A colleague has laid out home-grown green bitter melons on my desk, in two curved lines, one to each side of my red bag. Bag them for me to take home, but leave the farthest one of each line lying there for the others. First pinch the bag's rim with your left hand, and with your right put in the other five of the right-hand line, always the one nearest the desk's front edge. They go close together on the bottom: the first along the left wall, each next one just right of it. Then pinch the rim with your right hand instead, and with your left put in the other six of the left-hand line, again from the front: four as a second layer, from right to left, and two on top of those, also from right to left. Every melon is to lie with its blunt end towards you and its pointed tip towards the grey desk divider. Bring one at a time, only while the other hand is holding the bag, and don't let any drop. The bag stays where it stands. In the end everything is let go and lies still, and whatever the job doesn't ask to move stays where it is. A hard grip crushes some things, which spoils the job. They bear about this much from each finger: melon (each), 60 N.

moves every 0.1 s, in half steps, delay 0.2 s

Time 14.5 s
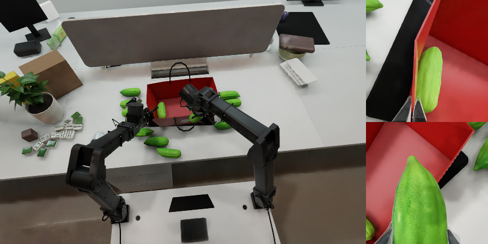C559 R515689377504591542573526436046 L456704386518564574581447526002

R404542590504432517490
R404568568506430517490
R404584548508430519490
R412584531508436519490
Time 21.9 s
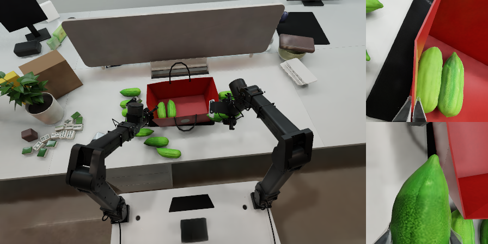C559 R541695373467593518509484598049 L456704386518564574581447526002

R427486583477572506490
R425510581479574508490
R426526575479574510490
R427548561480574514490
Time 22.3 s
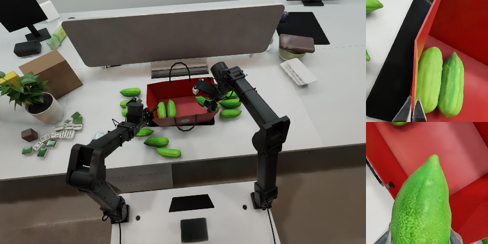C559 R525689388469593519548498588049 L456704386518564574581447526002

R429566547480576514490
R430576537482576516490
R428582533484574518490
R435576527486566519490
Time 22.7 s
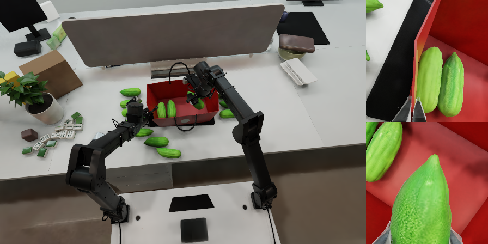C559 R511700399471594519581513557049 L456704386518564574581447526002

R443572526488558517490
R458556522493542513490
R468546521497530510490
R478534518501518506490
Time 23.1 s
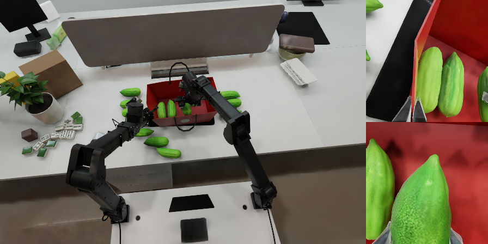C559 R499716401470593520594526521049 L456704386518564574581447526002

R484526514504510502490
R491512511504504500490
R495502510
R497504508
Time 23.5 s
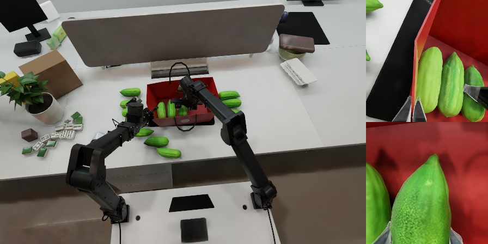C559 R495722403469593521595530511049 L456704386518564574581447526002

R499504506
R499502506
R500502504
R502504502
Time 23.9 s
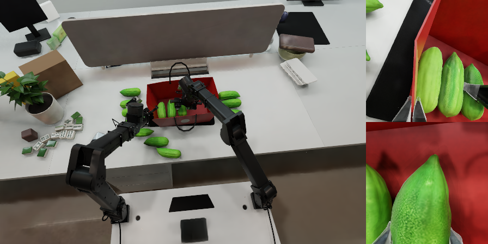C559 R495722404468592522595530511049 L456704386518564574581447526002

R502502502
hold
hold
hold
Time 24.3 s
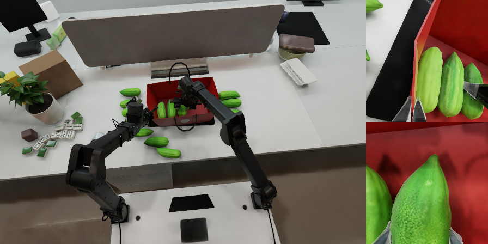C559 R494722404468592523595530511049 L456704386518564574581447526002

R502502500500500498514
R502500500500500498505
R510482497500502498500
R515460492500504502500
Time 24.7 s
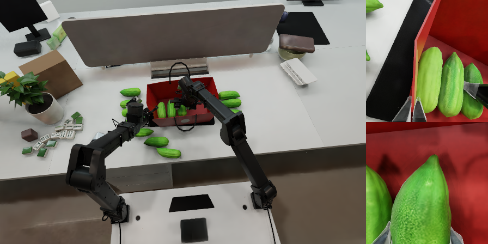C559 R495723404469592523595529511053 L456704386518564574581447526002

R545434489498522498507
R567414491498538496507
R589414495499556492500
R599424492495564491500
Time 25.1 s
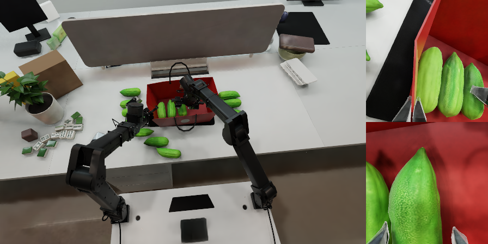C559 R499717402473593524596527503058 L456704386518564574581447526002

R602430489493568491500
R602430485493570491500
R606434483493572491500
R611440481493572493500
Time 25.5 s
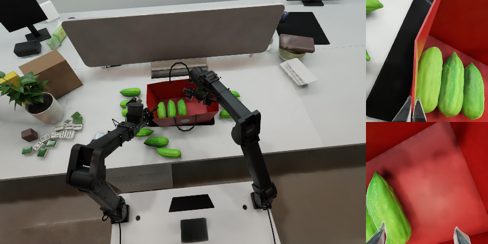C559 R518703402490595530591520465060 L456704386518564574581447526002

R615460480490572495500
R619476478490572495500
R615506478489572493500
R609530477487570493500
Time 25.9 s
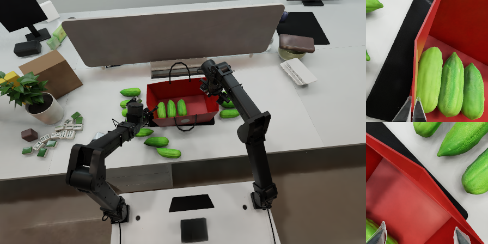C559 R538694400508596526567514427060 L456704386518564574581447526002

R584562481483566494500
R562580482483562494500
R538582484482550496500
R526572487484540496500
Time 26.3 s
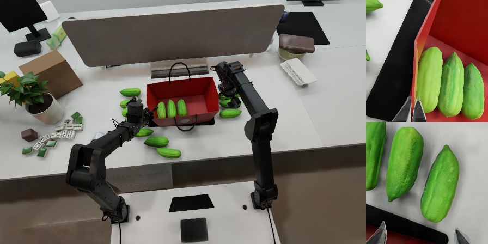C559 R557702397521597511530504405060 L456704386518564574581447526002

R513536493492522499500
R503510494496508500500
R498496496
R499496494
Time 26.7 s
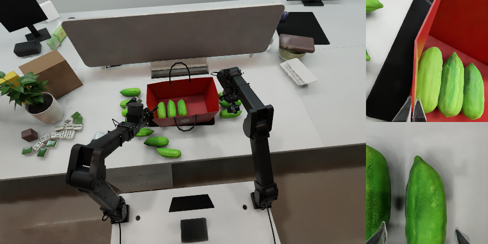C559 R562714396525597499509496400060 L456704386518564574581447526002

R499498494
R499496494
R498496496
R498496496
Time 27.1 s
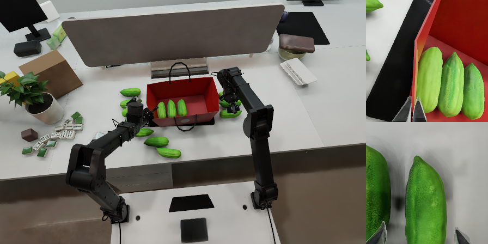C559 R562714396525597499509496400060 L456704386518564574581447526002

hold
hold
hold
hold
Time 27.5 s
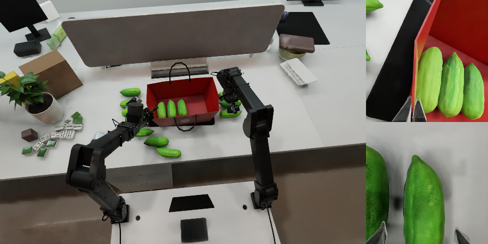C559 R562714396525597498509495401060 L456704386518564574581447526002

R502518500
R504540498500496502500
R504548502
R503544506
R503536506
R504534504
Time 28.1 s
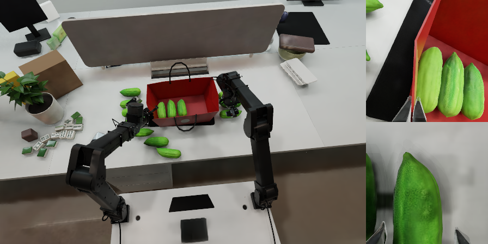C559 R562720394524597497510494401060 L456704386518564574581447526002

R504516504502498500460
R502502504500498500460
R502496504500498500460
R504498502500498498460
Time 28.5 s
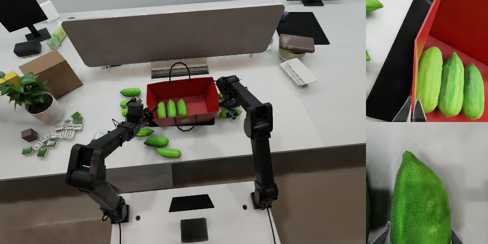C559 R562725395524597498511495401051 L456704386518564574581447526002

R510472501502492500460
R518442502504486504490
R523400506507468509490
R527378511511452513490
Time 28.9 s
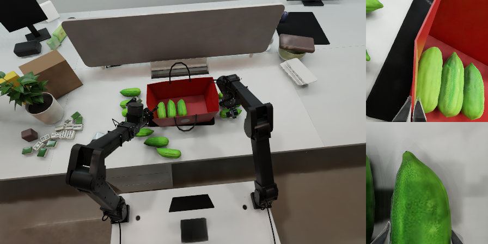C559 R562722395523597499513496401051 L456704386518564574581447526002

R493380513511438509490
R460390514512432505490
R418420512512426503490
R394442509512426501490
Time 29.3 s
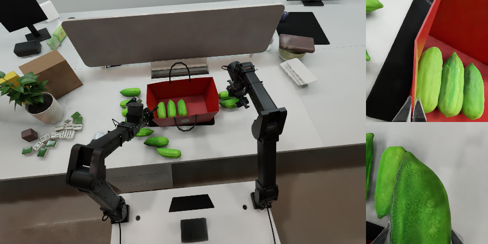C559 R564699398514598512541506409051 L456704386518564574581447526002

R384482514510426501490
R380510518510428501490
R381540522508430503490
R382556528510432503490
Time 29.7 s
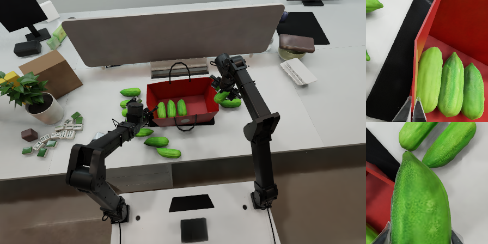C559 R544689400503597524577513438051 L456704386518564574581447526002

R390574529510432505490
R399586528509432509490
R419590526507438511490
R433590525507446513490
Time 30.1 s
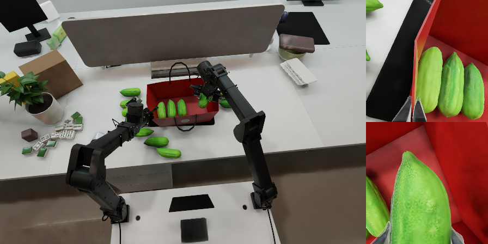C559 R522701402490596524596516476051 L456704386518564574581447526002

R449574523507460513490
R462560520507472511490
R474542517505484507490
R480532516506492505490
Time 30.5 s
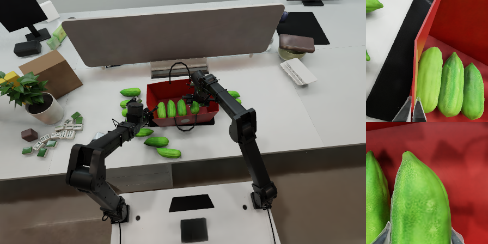C559 R512717404477595520597522505051 L456704386518564574581447526002

R485518510504496504490
R487504511504498504490
R491502509
R493502505
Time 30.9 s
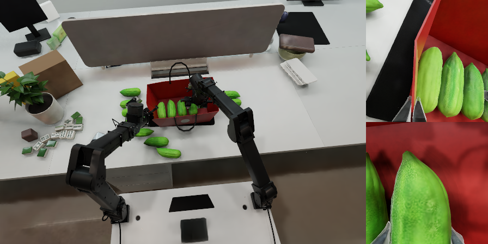C559 R510722405475595520597523509051 L456704386518564574581447526002

R493502505
R493500505
R495500506
R498500504
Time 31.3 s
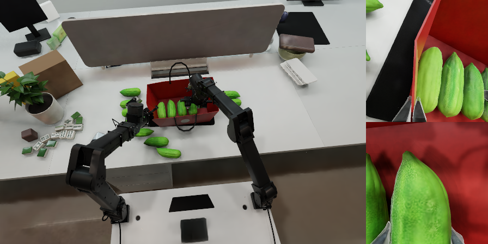C559 R509723405475595520597524509051 L456704386518564574581447526002

hold
hold
hold
hold
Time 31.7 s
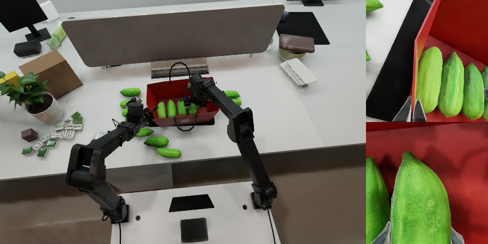C559 R509723406474594521596525510051 L456704386518564574581447526002

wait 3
R500498500500500500514
R500498500500500500505
R506480499500498500500
R513462495502496498500
R531434493507480491507
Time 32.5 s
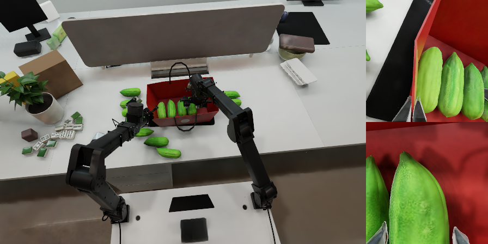C559 R509722406473594520596525510057 L456704386518564574581447526002

R549414495510466485507
R569410495516450480500
R579418492519440476500
R585428493519434476500
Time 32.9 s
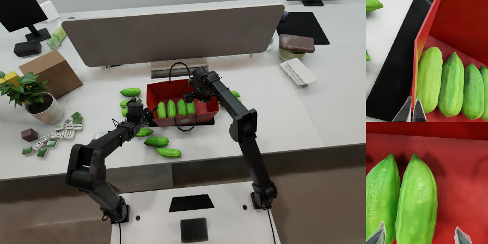C559 R514710406474594522594520526062 L456704386518564574581447526002

R589436491518430480500
R599452494516428484500
R603462499515428488500
R604492503515426488500
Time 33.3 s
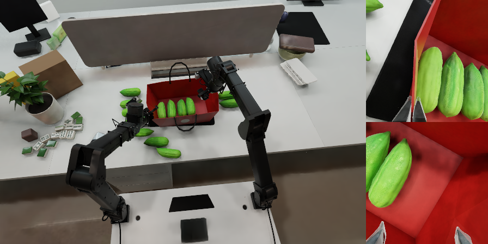C559 R530695406475594524577504563062 L456704386518564574581447526002

R600512504517426490500
R592540508519426492500
R583556513523428494500
R573568512526432497500
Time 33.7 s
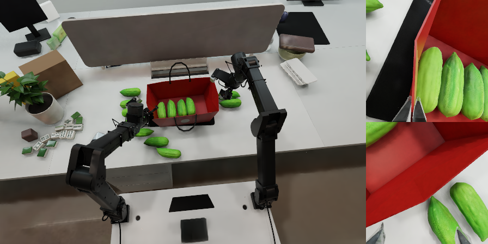C559 R551695407471593522543493590062 L456704386518564574581447526002

R565572509528438499500
R550558507526448501500
R540548506522456502500
R518522504512474503500
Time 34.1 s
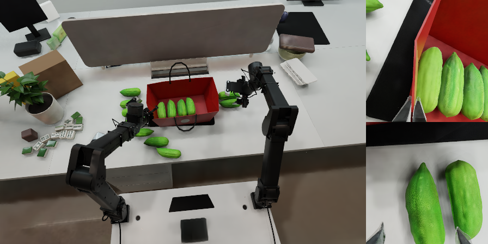C559 R568709408464591522506479598062 L456704386518564574581447526002

R500508500504488502500
R490506495
R492506495
R494506495
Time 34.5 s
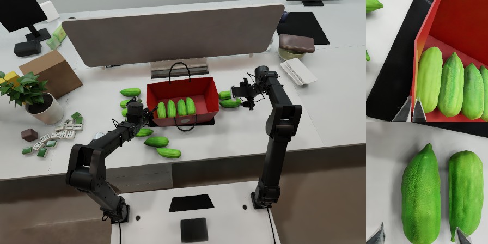C559 R572712410461589524492471595062 L456704386518564574581447526002

R494504495
R494504495
R496504496
hold
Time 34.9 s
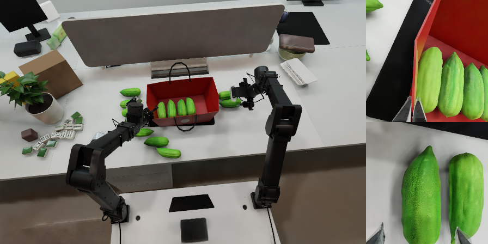C559 R572713409460589524492471595062 L456704386518564574581447526002

hold
hold
R495522506
R489542511
R486550515
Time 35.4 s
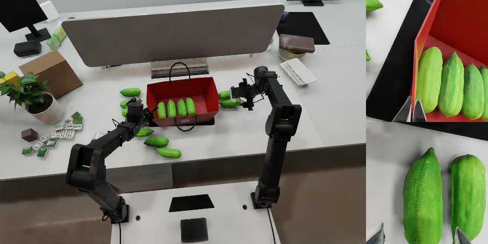C559 R571713409460589523492472596062 L456704386518564574581447526002

R488544515
R492534515
R495532514
R499516508502500498460
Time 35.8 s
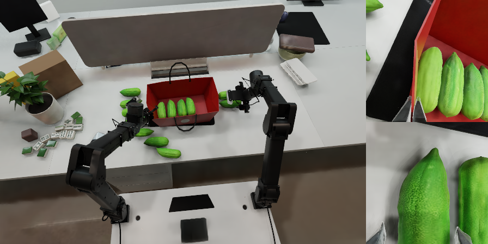C559 R569722411459589522491473596062 L456704386518564574581447526002

R502502504502500498460
R504494502502500498460
R504494502502500498460
R506468499500510498460
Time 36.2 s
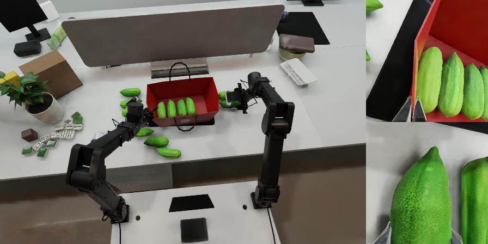C559 R568725412459589522491472596049 L456704386518564574581447526002

R508440497500520498490
R508404499502544500490
R504382504504562502490
R486378503502572504490
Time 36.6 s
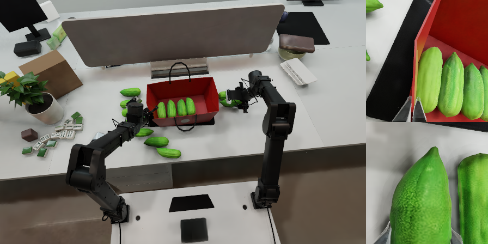C559 R569720411462589524500474597049 L456704386518564574581447526002

R472382497500574504490
R443398492498574504490
R423408490500574502490
R401438490498574500490
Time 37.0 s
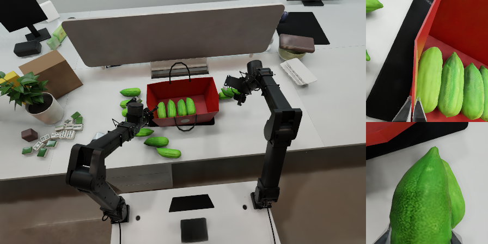C559 R564699410474589537539475589049 L456704386518564574581447526002

R392462491496574500490
R396504495494574499490
R404540492490574497490
R425570488490572497490
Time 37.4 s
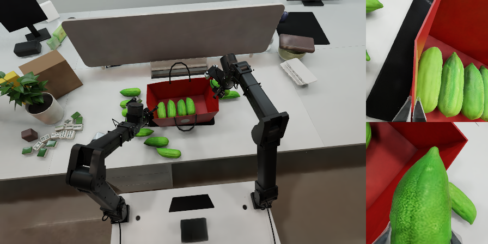C559 R542689408491591541571477566049 L456704386518564574581447526002

R441588484494570497490
R463588488498562498490
R480582496502554498490
R496562504506538499490
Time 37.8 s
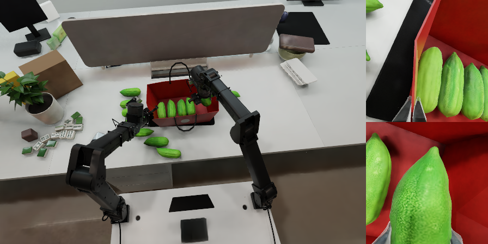C559 R524705404507594532591481536049 L456704386518564574581447526002

R503550512508526499490
R508530519508514497490
R510520521508508497490
R510506519509504495490
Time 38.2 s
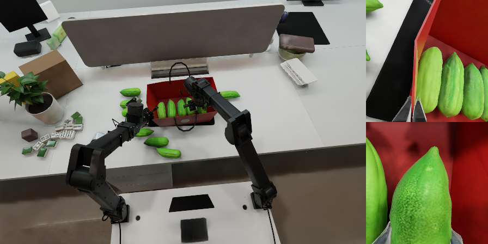C559 R522719402514595527597482516049 L456704386518564574581447526002

R508496517508502497490
R508492515508502497490
R507492513508502497490
R507492513508502497490
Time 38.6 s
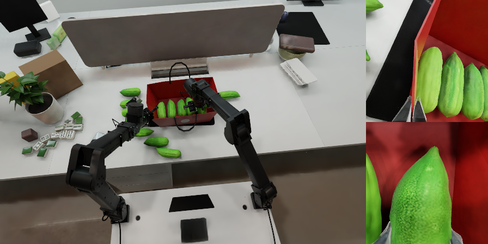C559 R522722403514595527597481515049 L456704386518564574581447526002

R507492513508502497490
R507492509506502497490
R506492505
R504492502
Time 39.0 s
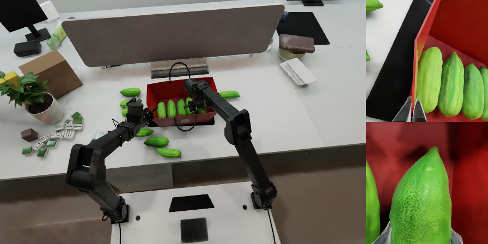C559 R522722404515594529597480514049 L456704386518564574581447526002

R502492502
R502494502
R500496502
hold
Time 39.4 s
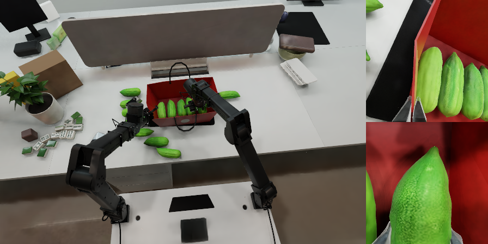C559 R523722404516594530597479514049 L456704386518564574581447526002

hold
hold
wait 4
R500500498498500500514
R500500500500500500505
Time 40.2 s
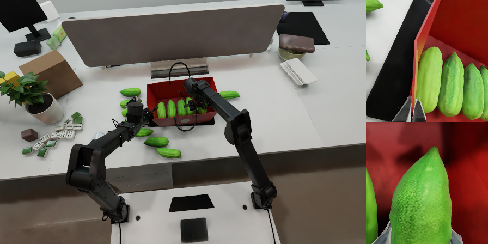C559 R523721404516594531597479513049 L456704386518564574581447526002

R498488496
R495478489
R497452486501500510507
R500434484506502519508
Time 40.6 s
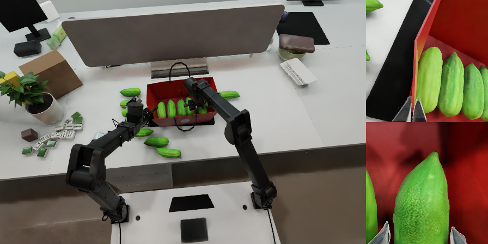C559 R523720404516594531597479513054 L456704386518564574581447526002

R511422487513506533500
R523422490517508546496
R539422492523512553481 L500498500500500500518
R541422490527514553482 L500498500500500500518
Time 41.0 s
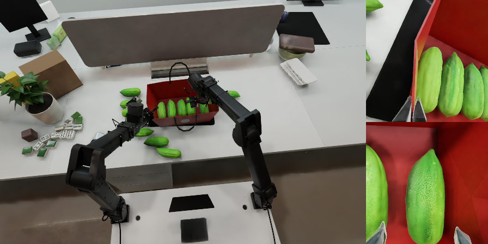C559 R525707401505593536599491510061 L456704386518564574581447526002

R548440487527516553479 L495486485498500502513
R552454485527516553487 L489486467492498503500
R546484487525516551493 L498480439487486507509
R537504490525516547500 L511488415479474508509
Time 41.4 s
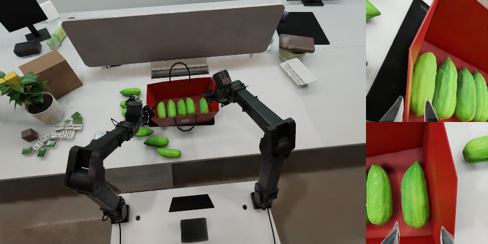C559 R537694397483584551598521498034 L456700386518562577579444526019

R517520490522514542500 L531508395471460509518
R505522494520512536500 L538526387467448511514
R494506503516504524500 L540548390463440510525
R489494507509500513500 L535558395463436508519
